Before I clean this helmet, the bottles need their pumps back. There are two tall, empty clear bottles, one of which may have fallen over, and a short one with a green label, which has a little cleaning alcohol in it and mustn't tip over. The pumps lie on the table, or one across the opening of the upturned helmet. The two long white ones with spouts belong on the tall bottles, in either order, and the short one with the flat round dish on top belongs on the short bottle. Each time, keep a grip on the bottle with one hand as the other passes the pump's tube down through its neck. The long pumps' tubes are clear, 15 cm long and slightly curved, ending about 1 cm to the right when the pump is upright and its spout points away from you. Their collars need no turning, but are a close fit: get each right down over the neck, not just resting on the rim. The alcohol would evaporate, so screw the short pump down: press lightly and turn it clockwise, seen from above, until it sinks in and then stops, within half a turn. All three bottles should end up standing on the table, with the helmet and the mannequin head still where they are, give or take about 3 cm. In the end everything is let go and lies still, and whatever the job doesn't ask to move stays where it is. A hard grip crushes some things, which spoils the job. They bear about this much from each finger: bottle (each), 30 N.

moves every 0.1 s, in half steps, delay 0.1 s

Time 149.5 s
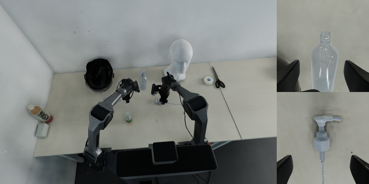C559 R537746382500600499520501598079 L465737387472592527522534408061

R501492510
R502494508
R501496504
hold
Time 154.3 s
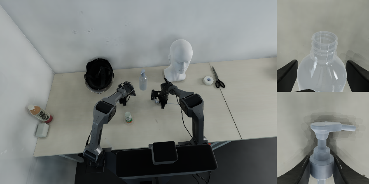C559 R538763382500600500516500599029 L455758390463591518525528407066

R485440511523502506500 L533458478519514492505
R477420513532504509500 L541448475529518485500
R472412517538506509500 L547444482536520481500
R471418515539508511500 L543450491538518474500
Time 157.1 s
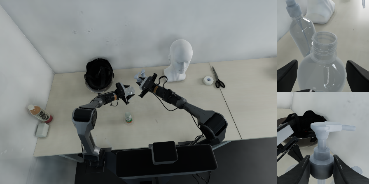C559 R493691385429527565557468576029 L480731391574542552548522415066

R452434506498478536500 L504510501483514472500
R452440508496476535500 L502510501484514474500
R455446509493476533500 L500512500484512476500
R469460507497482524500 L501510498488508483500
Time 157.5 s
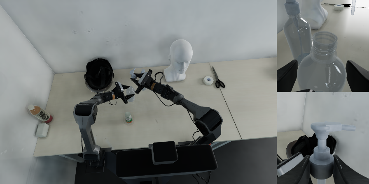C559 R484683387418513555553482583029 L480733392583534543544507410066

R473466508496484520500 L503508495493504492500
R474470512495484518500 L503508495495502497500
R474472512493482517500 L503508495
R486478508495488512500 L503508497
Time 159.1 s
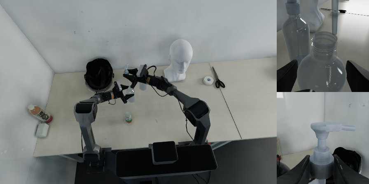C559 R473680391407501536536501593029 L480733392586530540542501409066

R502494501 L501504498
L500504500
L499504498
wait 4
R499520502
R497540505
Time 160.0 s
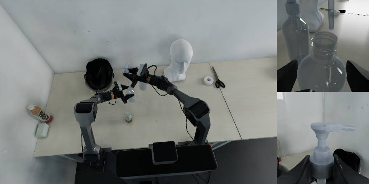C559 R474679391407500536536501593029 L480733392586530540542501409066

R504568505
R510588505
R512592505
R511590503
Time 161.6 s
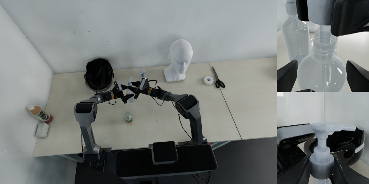C559 R476714392406500535535501594029 L480733392586531540542501409066

R504526499
R504526499
R504522499
R504516499
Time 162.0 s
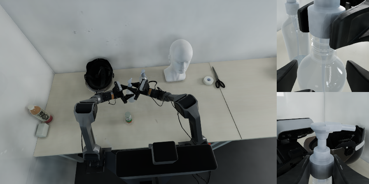C559 R476717392406500535535501594029 L480733392586531540542501409066

R504510499
R504508499
R504508499
R502508499
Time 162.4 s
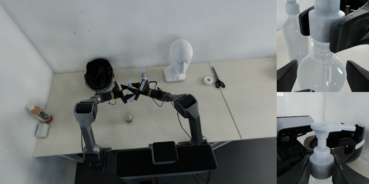C559 R476718392406500535535501594029 L480733392586531540542501409066

R502506499
hold
hold
hold
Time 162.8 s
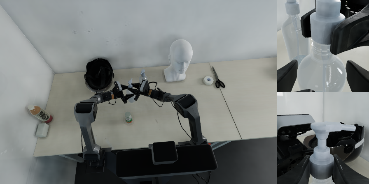C559 R477718392407500535535501593029 L480733392586531540542501409066

R498502501
R496504499
R494504500
R493504498
R491506498
R491506497
R491508498
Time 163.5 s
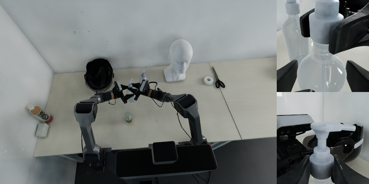C559 R477718392407500536536502593029 L480733392586531540542501409066

R491512498
R491510498
R493510498
R493510498
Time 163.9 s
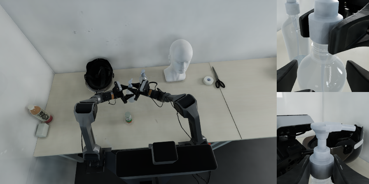C559 R477718392407499536536502593029 L480733392586531540542501409066

R493510498
R491510497
R493510498
R496510499
R498504499
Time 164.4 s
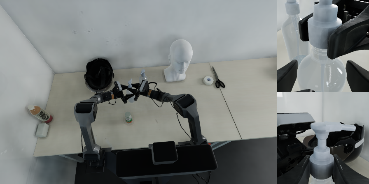C559 R476720392407500536536502593029 L480733392586531540542501409066

R500492500
R500490500
R500490500
R499490498
R499492498
R500492500
R500492500
R500492500
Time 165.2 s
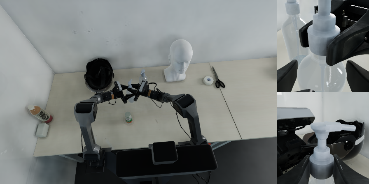C559 R476721392407501536536502593029 L480733392586530540542501409066

R499494498
hold
hold
hold
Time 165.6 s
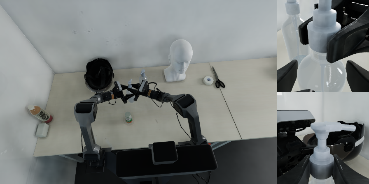C559 R476720392407501536536502593029 L480733392586530540542501409066

hold
R500506500
R500512500
R500514500
R500520500
R500524500
R500524500
R500518500
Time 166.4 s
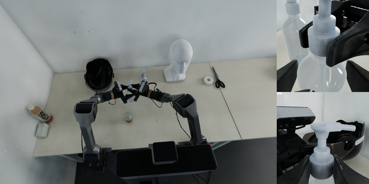C559 R476722392407501536536501593029 L480733392586530540542501409066

R500512500
R500510500
R500510500
R500510500
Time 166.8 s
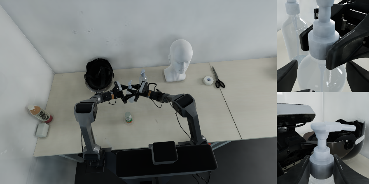C559 R476722392407500536536501593029 L480733392586530540542501409066

R500508500
R500506500
R500508500
R500506500
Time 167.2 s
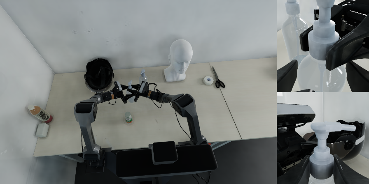C559 R476722392407499536536501593029 L480733392586530540542501409066

R500506500
R500506500
R500506500
R500506500
R500504500
R500504500
R500504500
R500504500
R500504500
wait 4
R500504500499500498531 L500500500500500500532
R500504500499500498531 L500500500500500500532
R500498500502500499519 L504486505503502497520
R502486499 L505462511510502493500
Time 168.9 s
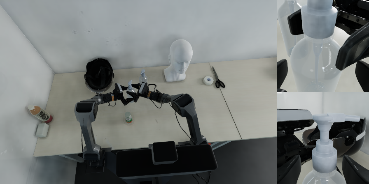C559 R476725392407502536536502593058 L480739390585536539542497410096

R502484499 L505460511510502493500
R502486499 L505466509508502493500
R499486498 L502472508507500496500
R528482489 L475472495503492497500
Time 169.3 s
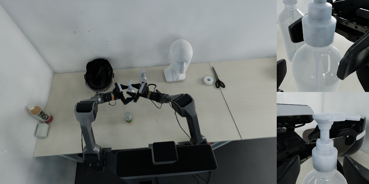C559 R476725392407502536536502593059 L480737391586533539541499409098

R556478479 L451474482499484498500
R555480481 L451482482498484499500
R558482485 L446488481498482499500
R556484483 L448490480498484499500
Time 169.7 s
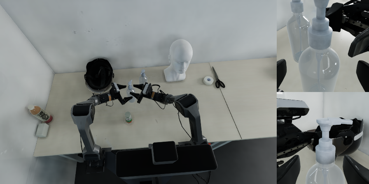C559 R482723389407501536536502593059 L475732389584532544547499411098

R554486484 L447492478496484499500
R538488488 L462494484496488501500
R521492494 L469496486496490501500
R510496497 L471500486496490501500
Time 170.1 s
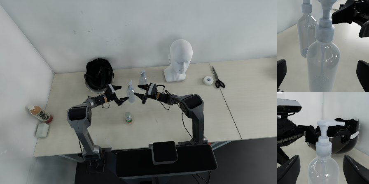C559 R490721386407502536536501593059 L468729386581531550553499415098

R506498500 L471502486496490499500
R506498500 L471504488496492499500
R504496501 L476504489496492501500
R504496499 L478502488496494501500
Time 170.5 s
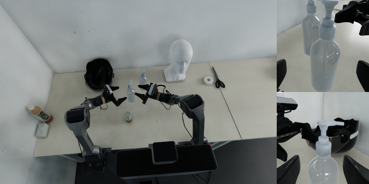C559 R490721386407502536536501593059 L464728385579531553556499417098

L479504487496494499500
L479504487496494499500
L486506488496496499500
L491506490
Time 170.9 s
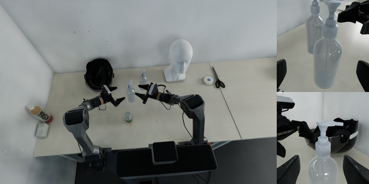C559 R491720386407502536536500593059 L461727384577531556559499419098

L495508491
L496508493
L496510493
L496508493
L498508492
L499506496
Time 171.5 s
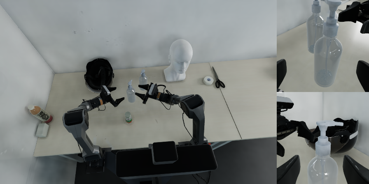C559 R491720386407502536536500593059 L460727383577532556560498420098

hold
hold
hold
hold
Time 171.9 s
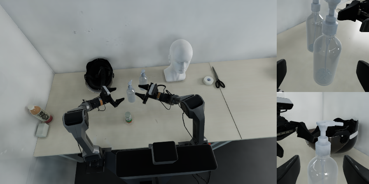C559 R491720386407502536536500593059 L460728383577532556559498420098

hold
hold
hold
hold
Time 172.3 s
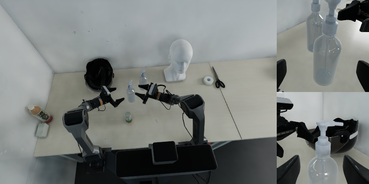C559 R491720386407502536536500593059 L460728383577532556559498420098

hold
hold
hold
hold
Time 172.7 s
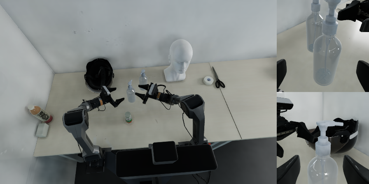C559 R491720386407502536536500593059 L460728383577532556559498420098

done
